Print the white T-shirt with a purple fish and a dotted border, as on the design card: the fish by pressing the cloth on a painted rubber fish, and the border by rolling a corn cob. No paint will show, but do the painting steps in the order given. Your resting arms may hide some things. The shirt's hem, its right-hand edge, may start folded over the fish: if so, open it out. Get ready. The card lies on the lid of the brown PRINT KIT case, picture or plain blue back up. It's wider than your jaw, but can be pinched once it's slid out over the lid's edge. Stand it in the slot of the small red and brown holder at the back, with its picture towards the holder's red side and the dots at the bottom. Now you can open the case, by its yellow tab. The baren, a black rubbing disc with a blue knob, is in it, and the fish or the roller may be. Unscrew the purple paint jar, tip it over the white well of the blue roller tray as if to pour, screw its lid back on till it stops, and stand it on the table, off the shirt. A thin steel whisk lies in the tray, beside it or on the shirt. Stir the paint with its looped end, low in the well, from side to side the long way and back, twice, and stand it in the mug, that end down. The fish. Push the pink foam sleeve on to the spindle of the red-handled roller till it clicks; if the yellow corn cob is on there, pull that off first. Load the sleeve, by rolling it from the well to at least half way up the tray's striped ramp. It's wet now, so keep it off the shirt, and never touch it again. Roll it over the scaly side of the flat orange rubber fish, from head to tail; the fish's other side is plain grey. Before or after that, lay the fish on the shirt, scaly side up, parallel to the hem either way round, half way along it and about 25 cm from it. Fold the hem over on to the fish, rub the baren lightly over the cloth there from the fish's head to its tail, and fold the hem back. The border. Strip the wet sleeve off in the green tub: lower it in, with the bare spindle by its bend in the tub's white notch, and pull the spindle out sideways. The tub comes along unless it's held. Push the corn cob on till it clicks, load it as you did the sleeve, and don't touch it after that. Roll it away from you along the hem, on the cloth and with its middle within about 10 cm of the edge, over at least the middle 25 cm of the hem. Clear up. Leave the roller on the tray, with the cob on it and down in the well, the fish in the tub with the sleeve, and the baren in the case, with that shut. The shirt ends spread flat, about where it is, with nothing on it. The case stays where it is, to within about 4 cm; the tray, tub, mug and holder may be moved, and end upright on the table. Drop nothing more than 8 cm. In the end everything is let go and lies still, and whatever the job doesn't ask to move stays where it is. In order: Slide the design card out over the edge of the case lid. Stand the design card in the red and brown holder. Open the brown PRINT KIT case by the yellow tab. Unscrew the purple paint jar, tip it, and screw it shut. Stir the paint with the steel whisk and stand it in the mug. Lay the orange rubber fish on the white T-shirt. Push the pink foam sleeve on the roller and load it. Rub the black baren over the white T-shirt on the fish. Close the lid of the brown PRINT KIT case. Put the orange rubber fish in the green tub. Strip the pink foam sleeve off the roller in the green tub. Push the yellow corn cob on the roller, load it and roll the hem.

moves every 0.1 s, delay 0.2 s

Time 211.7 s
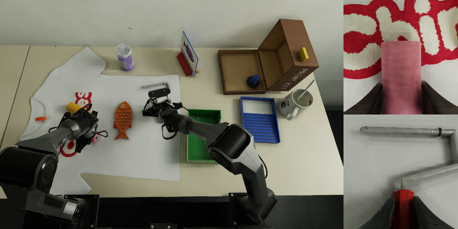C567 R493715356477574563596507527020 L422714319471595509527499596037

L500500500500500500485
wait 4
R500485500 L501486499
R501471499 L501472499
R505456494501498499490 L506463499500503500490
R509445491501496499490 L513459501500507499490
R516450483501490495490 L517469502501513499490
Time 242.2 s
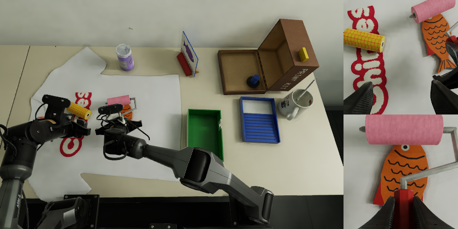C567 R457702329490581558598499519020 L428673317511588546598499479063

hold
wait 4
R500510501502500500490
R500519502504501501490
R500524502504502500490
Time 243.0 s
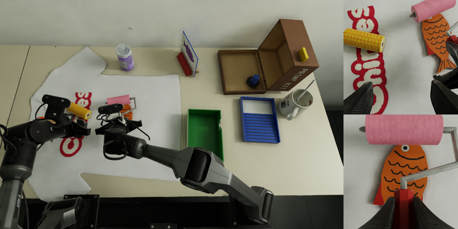C567 R458701330490581558598499519020 L428673317511588546598499479063

R498525501503501501490
R497524500
R498522500
R498517499
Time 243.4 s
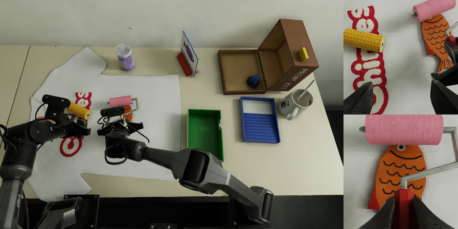C567 R458706330491578562599499516020 L428673317511588546598499479063

R499513499
R499510499
R499509499
R500509499
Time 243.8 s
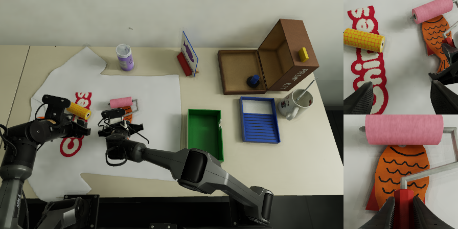C567 R458708330490577563599499516020 L428673317511588546598499479063

R500509499
R502508490
R503506481
R504503472
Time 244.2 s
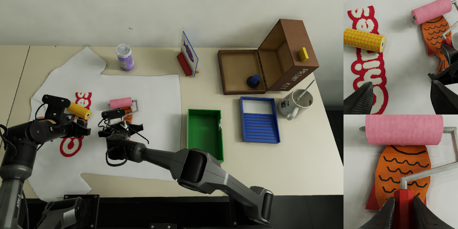C567 R458710330490578562599499517020 L428673317511588546598499479063

R506502466
R506502464
R507502464
R507502465
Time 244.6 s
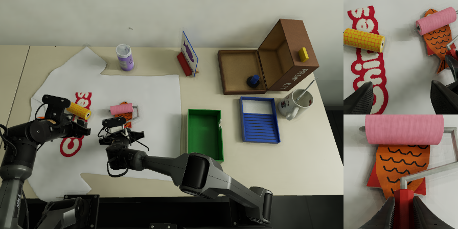C567 R460710319490577563599499517020 L428673317511588546598499479063

R507503465
R507503465
R508503465
R509502465
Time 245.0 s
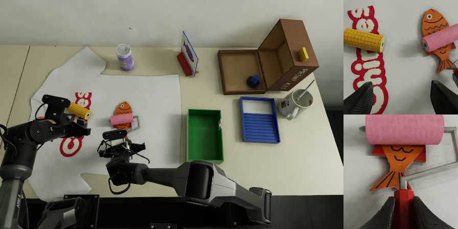C567 R461710310489577563599500517020 L428673317511588546598499479063

R509502465
R509502467
R509502469
R508502479
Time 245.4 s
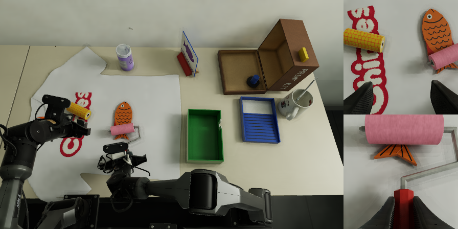C567 R463710299488577563598500518020 L428673317511588546598499479063

R506502489
R506488497
R506474501
R513459503
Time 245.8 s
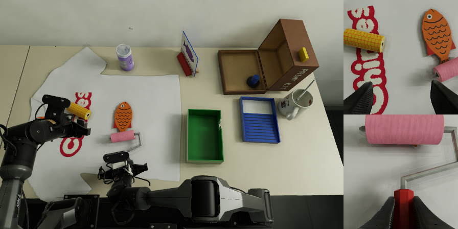C567 R463710294488577563598500518020 L428673317511588546598499479063

R519449506
R534447510499503500490
R548451513498505498490
R553463515498506497490
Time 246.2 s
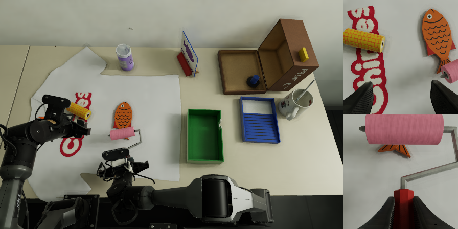C567 R467696294487577563598501520020 L428673317511588546598499479063

R550471514498505497490
R546477512498504498490
R534485508499503498490
R534487508499503499490
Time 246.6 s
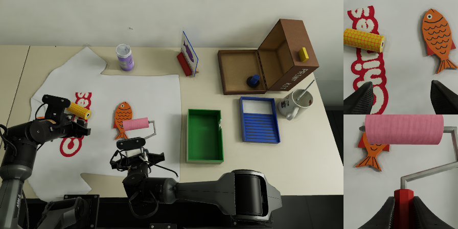C567 R482684299490578562599500515020 L428673317511588546598499479063

R538488509499503499490
R544487511498503499490
R533490509498503499490
R533492508498503499490
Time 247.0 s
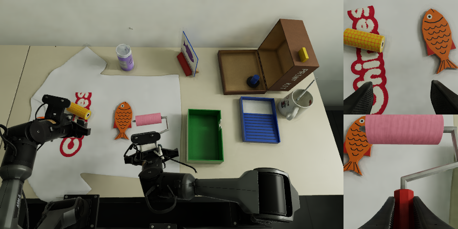C567 R493680302492578562599500513020 L428673317511588546598499479063

R536494508498502499490
R544494510498503499490
R533496508
R533497507
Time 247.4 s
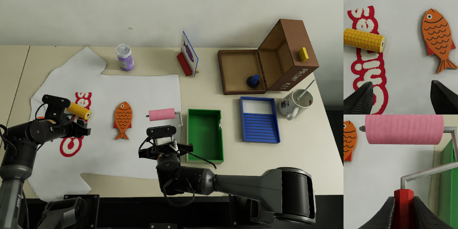C567 R504677305494578562599499511020 L428673317511588546598499479063

R536499508498502500490
R543499510498503500490
R532499507498503500490
R532500507
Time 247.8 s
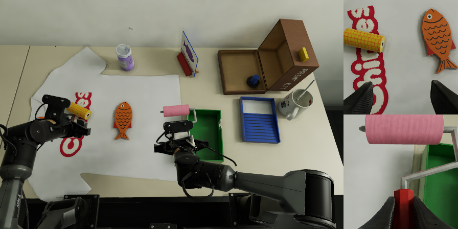C567 R518676309497579562600498507020 L428673317511588546598499479063

R535501507498502501490
R542502509
R532502507
R531501507499501500490
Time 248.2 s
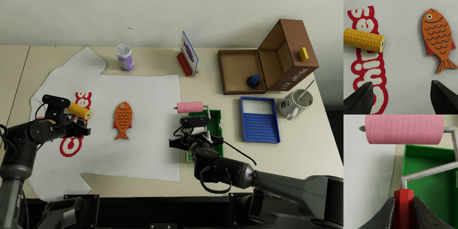C567 R528676312498579561600499505020 L428673317511588546598499479063

R534501507499502500490
R540501509
R531501506
R530502506498501501490
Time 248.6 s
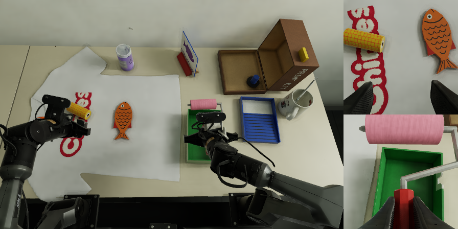C567 R540676315500579561600498503020 L428673317511588546598499479063

R533502507
R539503509498502501490
R529502506
R528503506
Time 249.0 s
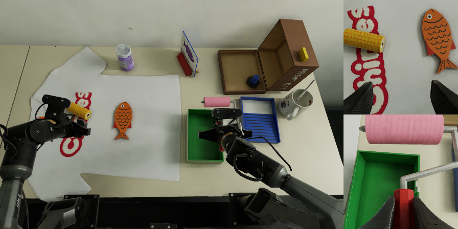C567 R552677318501580560600498501020 L428673317511588546598499479063

R531504508499501502490
R537506510
R526504507500501502490
R526505508
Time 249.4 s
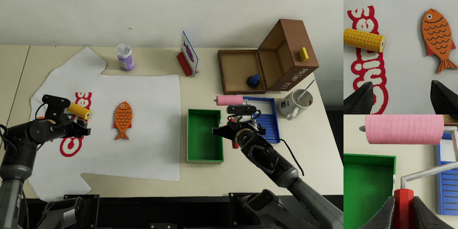C567 R564679320503581558600497498020 L428673317511588546598499479063

R529507510501501502490
R536509512
R525508510
R525511510501501501490
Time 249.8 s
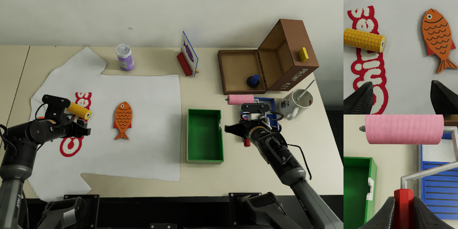C567 R576682323504582558600497497020 L428673317511588546598499479063

R528515511
R534518513501502501490
R525514511
R525515511501502501490
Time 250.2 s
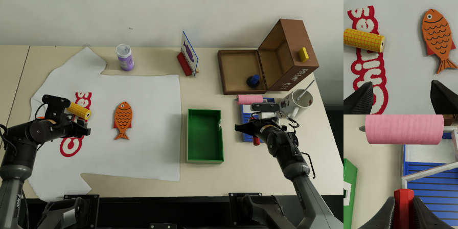C567 R584686325504582557600497497020 L428673317511588546598499479063

R528518512501504501490
R534522513501505500490
R526517510501504500490
R521517508501504492490
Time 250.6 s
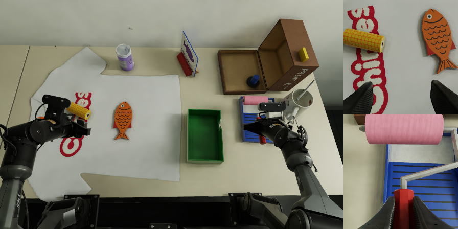C567 R592693328504583556600498495020 L428673317511588546598499479063

R518516505501504487490
R514514506502504486490
R507517506504501494490
R502519507506499501490
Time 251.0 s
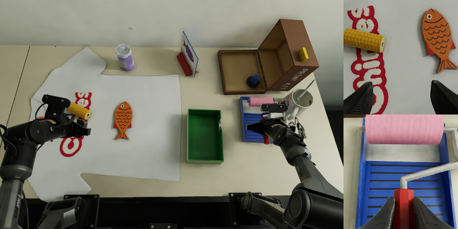C567 R599699329516582554599486492020 L428673317511588546598499479063

R499520506507498505490
R501514504505499505490
R500511504503499510490
R499510503502500513490
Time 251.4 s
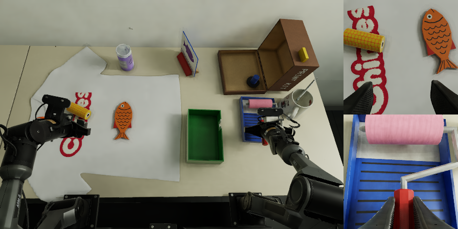C567 R599705330515580558599486493020 L428673317511588546598499479063

R499509503501501514490
R498507504501500509490
R500505506502500505490
R502505506503501502490
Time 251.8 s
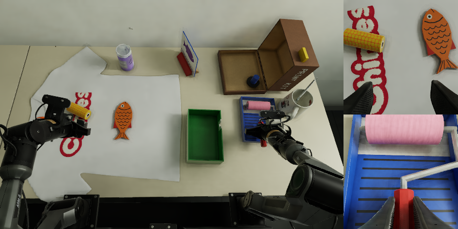C567 R599709329506581558600497494020 L428673317511588546598499479063

R503506506503502501490
R503506504502502501490
R502504502501502502490
R501502501501502502490
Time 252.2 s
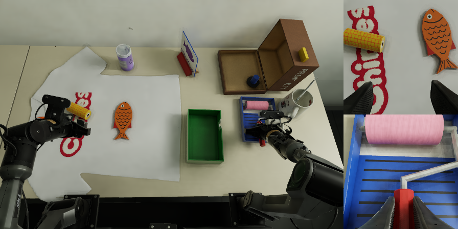C567 R599711331505580560600498495020 L428673317511588546598499479063

R501501500
hold
R501502500
hold
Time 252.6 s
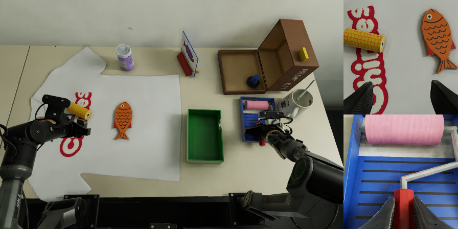C567 R599711331504580560600498495020 L428673317511588546598499479063

hold
hold
hold
hold
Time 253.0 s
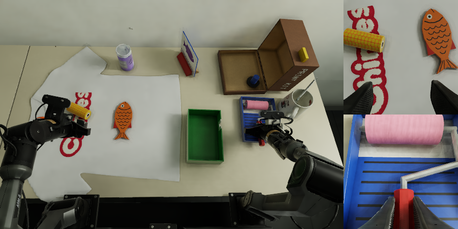C567 R599711331504580561600499494020 L428673317511588546598499479063

hold
hold
R501500500500500500523 L512504505499500500473
R501500500500500500523 L523507511499499499473
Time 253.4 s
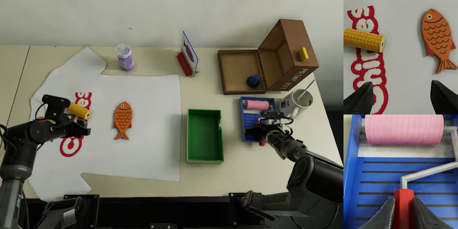C567 R599711331504579561600499494020 L428673317511588546598499479063

R500498498500500496516 L532510516499498499485
R499495497499500493500 L535509520
R500493496499500490500 L535508521501497500500
R500486494497499490500 L536506523501497499500
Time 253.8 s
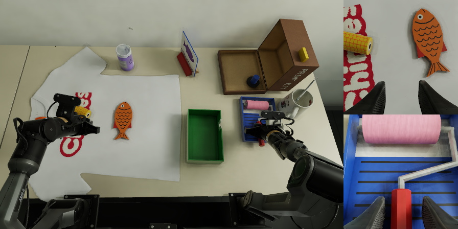C567 R599711331507580560600497493041 L437678319512590542598497479037

R500481491496499490500 L537506523501497499500
R499478488494499491500 L537506523
R498478489496501496500 L538506523502498499500
R497478490499504501500 L539506524502498499500
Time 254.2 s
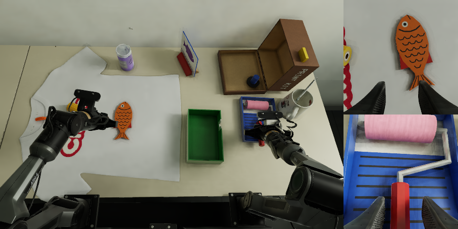C567 R599707327515581557599486494041 L449682325512591540598495482037

R496479492501506505500 L539506523502498498500
R488481490503502507500 L539506523502498498500
R480483487505497507500 L540506523
R476485485507495507500 L540506523502499499500
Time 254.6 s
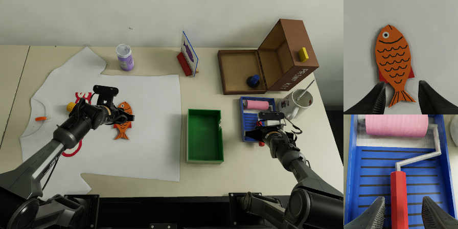C567 R597701323515582556599489489041 L463686332511591539599494485037

R468491484508492504500 L540506523502499498500
R462494486509489502500 L540506522501499498500
R458495488510488500500 L540506522501499498500
R470495508509492499500 L541506521501499498500
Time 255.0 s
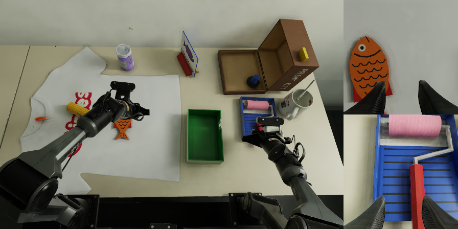C567 R588698318507578562600494496041 L474690338512592538599493487037

R481494527507497499500 L540507520501498499500
R488493540506500500500 L539507519500498499500
R495492547506504500500 L539507519
R500492549506507500500 L539507518500499499500
